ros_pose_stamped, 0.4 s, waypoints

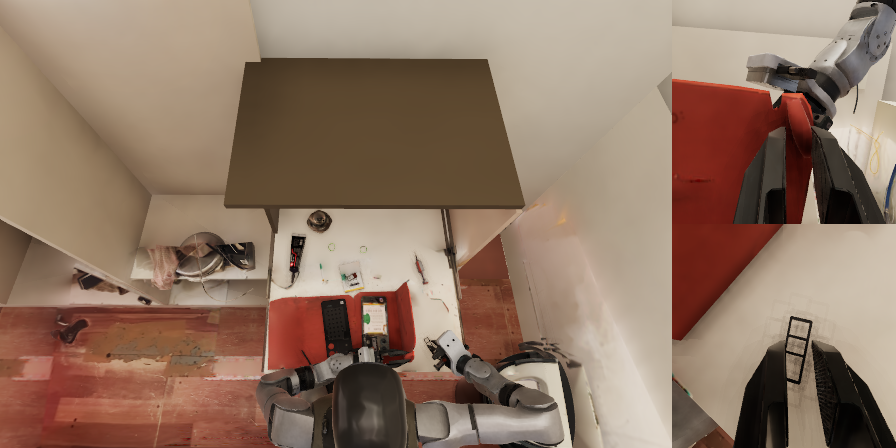R 171 -213 32, 51 47 -72, 65 -76 -4, 13. L 134 -123 107, 10 -95 29, -99 -7 8, 12. Camera 56 59 1055, 43 -1 -90, -1 -100 1
right_pose: {position: {x: 0.1708, y: -0.2125, z: 0.0322}, orientation: {x: -0.873, y: -0.314, z: -0.342, w: 0.147}}
right_gripper: {position: 0.0133}
left_pose: {position: {x: 0.1342, y: -0.1228, z: 0.1074}, orientation: {x: 0.459, y: -0.381, z: 0.572, w: 0.564}}
left_gripper: {position: 0.0118}

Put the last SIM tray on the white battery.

right_pose: {position: {x: 0.1721, y: -0.2101, z: 0.0338}, orientation: {x: -0.870, y: -0.312, z: -0.352, w: 0.150}}
right_gripper: {position: 0.0101}
left_pose: {position: {x: 0.1321, y: -0.1228, z: 0.1016}, orientation: {x: 0.466, y: -0.390, z: 0.564, w: 0.558}}
left_gripper: {position: 0.0000}
